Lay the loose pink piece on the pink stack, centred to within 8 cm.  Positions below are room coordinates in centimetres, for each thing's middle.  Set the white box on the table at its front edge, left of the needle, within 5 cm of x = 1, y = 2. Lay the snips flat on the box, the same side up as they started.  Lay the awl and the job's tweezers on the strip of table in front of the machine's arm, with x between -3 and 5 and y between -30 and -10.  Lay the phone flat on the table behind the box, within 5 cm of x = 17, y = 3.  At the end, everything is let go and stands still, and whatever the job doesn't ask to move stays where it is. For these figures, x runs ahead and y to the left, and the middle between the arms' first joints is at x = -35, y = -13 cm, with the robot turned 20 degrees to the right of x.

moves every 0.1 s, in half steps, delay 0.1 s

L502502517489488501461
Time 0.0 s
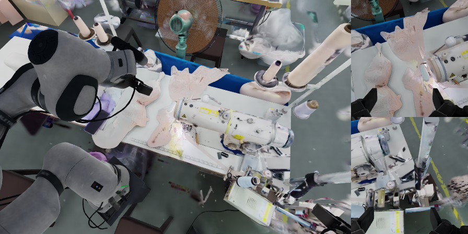C565 R610634238528588539580501441089e510588124 L470631346532586541578501437089e393586215

L506504533481474503461
L509508545478470505463
L509512540479470504474
L502522530480468501485
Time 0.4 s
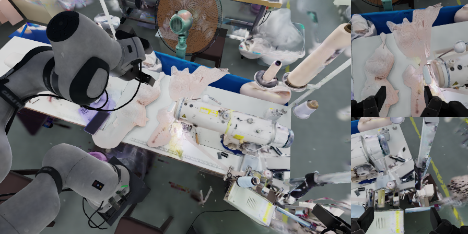C565 R610634238528588539580501441089e510588124 L471633353524591534588495453060e402576222

L501526529482468500495
L505534527484468499500
L503538528486466498500
L504542525488466499500
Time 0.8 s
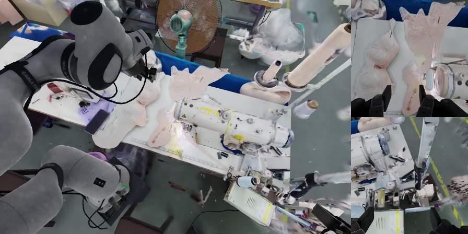C565 R610634238528588539580501441089e510588124 L471640359517595527597490477049e411569231

L504544525488466499500
L505548522488466499500
L505550522488466499500
L507552523488466499500
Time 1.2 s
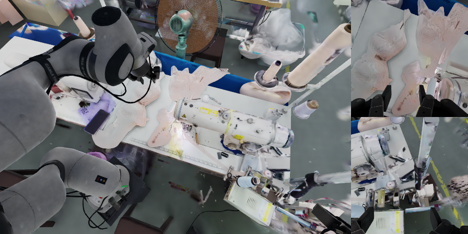C565 R610634238528588539580501441089e510588124 L472650363511597521599488504049e419564240

L507552523490466498500
L509554522491464500500
L510556520491464500500
L513558520489466501500
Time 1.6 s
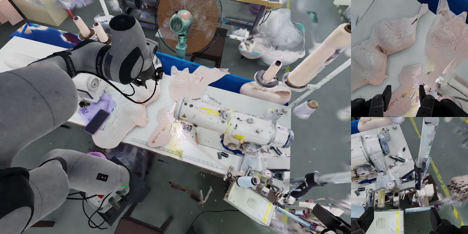C565 R610634238528588539580501441089e510588124 L473662367506599516594489532049e425561251

L512560523489466501500
L514562522490466503500
L517562520493466504500
L517560520493468504500
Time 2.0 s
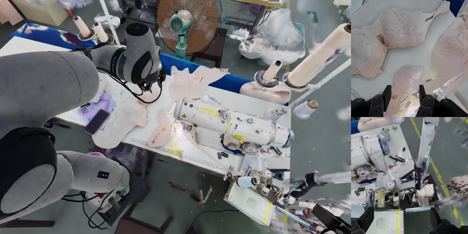C565 R610634238528588539580501441089e510588124 L476675371502600509582493556049e431559265

L516554519493472504500
L512542514495478503500
L510530511496484502500
L508526507498488501500
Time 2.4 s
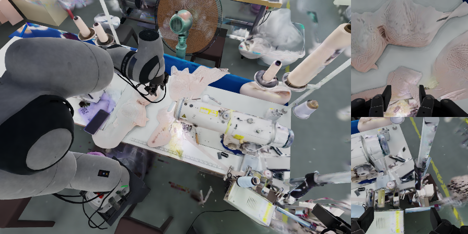C565 R610634238528588539580501441089e510588124 L479685374499600504570497571049e433560278

L506524508498490501500
L506520508498492501500
L505514506498492501500
L505512504498494501500
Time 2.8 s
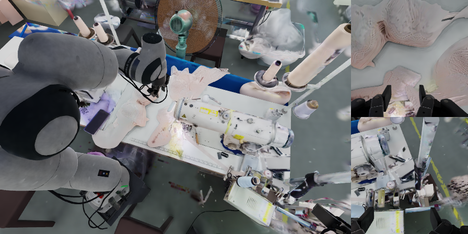C565 R610634238528588539580501441089e510588124 L480690375499600502565499576049e434561283

L504514503498494501500
L505514504498494501500
L505514506499494503500
L503508505
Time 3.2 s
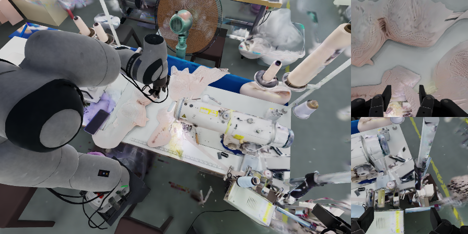C565 R610634238528588539580501441089e510588124 L481693375498600501561500579049e435561286

hold
hold
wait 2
L512528501498488501500
L523554502495478503500
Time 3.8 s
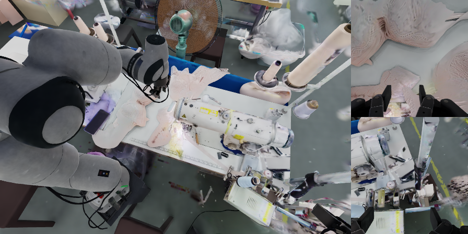C565 R610634238528588539580501441089e510588124 L481694375497600501559501581049e435562288

L524548503496486502500
L522544509496486502500
L518546504497480504500
L519546502497488504500
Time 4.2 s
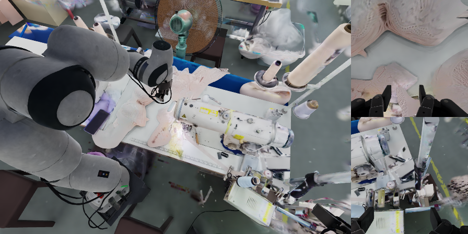C565 R610634238528588539580501441089e510588124 L485704376496600497547505588049e437565297

L519550506496490502500
L513550504497486504500
L512542501497492504500
L513544503500494500500
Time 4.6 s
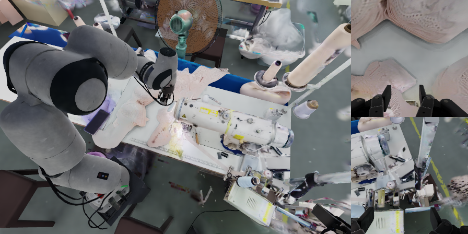C565 R610634238528588539580501441089e510588124 L489714375494600494539508592049e440570306

L505536504500494500500
L505542502498496501500
L507538501
L503524505
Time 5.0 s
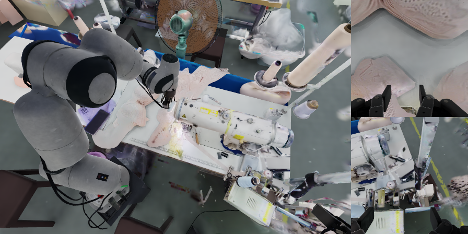C565 R610634238528588539580501441089e510588124 L490723375494600493536509593049e442574312

L501522502
L503524501500498500500
L501518502
L501512502
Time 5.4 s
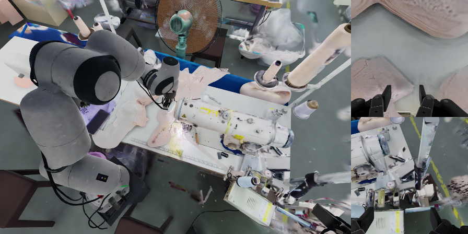C565 R610634238528588539580501441089e510588124 L491727376494600492535509593049e443577315

L503514501
L503518501
L501518502
L499512503
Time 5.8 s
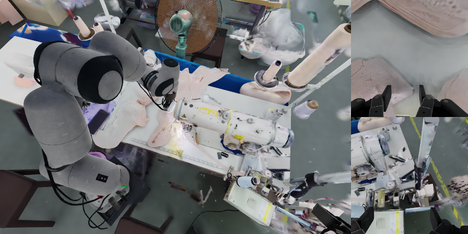C565 R610634238528588539580501441089e510588124 L491729375494600492535509593049e444578317

L501504502
hold
hold
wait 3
L501502502501500502460
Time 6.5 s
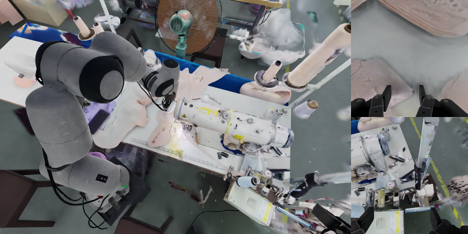C565 R610634238528588539580501441089e510588124 L491730376494600493535509593049e444578317

L501502502500500500460
L501502502500500500460
L499506503502500499463
L498510496500500500474
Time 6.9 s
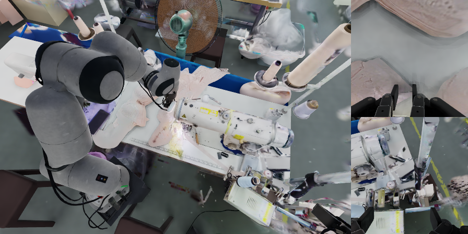C565 R610634238528588539580501441089e510588124 L491729377493600493535509593024e444578317

L496510493499500498479
L496508493497500499480
L496508493497500499480
L496508493
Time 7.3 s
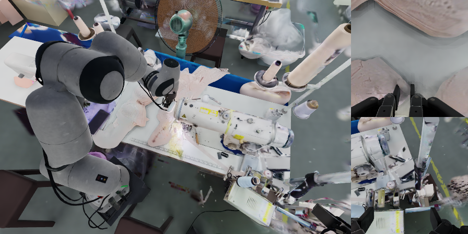C565 R610634238528588539580501441089e510588124 L491729377494600494535508594020e444578317

L496508493
L496508493
L496508493
L496508493
L496508493
L496508493
L496508493
L496508493
L496508493
L495494494
L492482493498498501490
L481470494498492501490
L475466495500488500490
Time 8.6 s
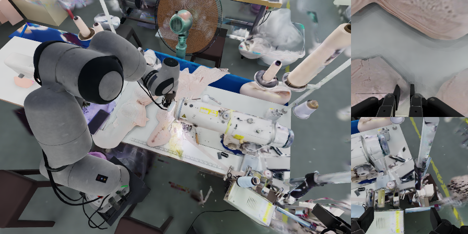C565 R610634238528588539580501441089e510588124 L490728377493600493533508594020e444577316

L474468493499488498490
L479470490499490498490
L486468487497494499490
L487464484
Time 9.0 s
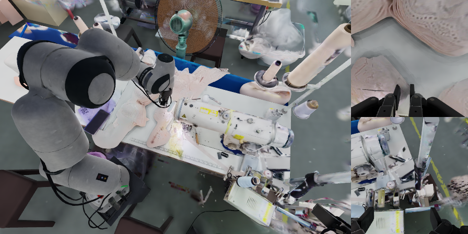C565 R610634238528588539580501441089e510588124 L485721376494600493525508596019e441573310

L487466484499496498490
L486466485
L492480488
L498492492
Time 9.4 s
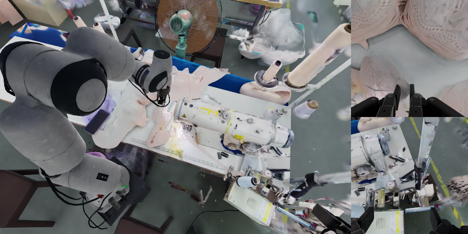C565 R610634238528588539580501441089e510588124 L483715374495600493523508597019e439569305

L501502497
L501500497
hold
hold
hold
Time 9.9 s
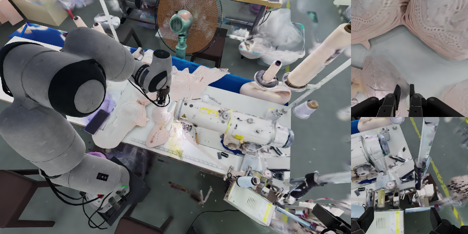C565 R610634238528588539580501441089e510588124 L483714373495600493523508597019e439568303

L489464479498506496490
L480428456497514495490
L472404442496516493490
L476410445496514493490
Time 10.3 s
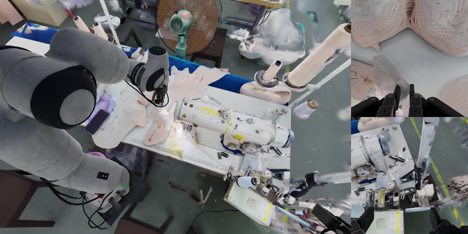C565 R610634238528588539580501441089e510588124 L481708370497600492528509595019e437565297

L479420450496514493490
L476418454499514494490
L473412453500510496490
L473414456498508496490
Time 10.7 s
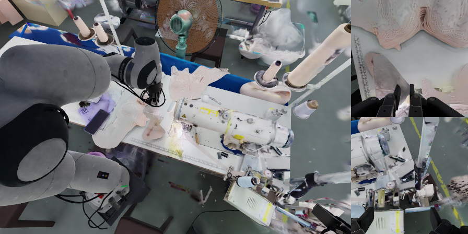C565 R610634238528588539580501441089e510588124 L475686358501600491540508591019e432559271

L469420462497508499490
L467424470498508501490
L453434479501506502490
L442442487502506504490
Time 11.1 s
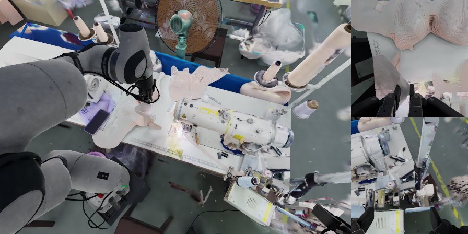C565 R610634238528588539580501441089e510588124 L468669351501599490545509589019e427560253

L432460499502504504490
L433470505502504504490
L447482507
L446486508500502504490
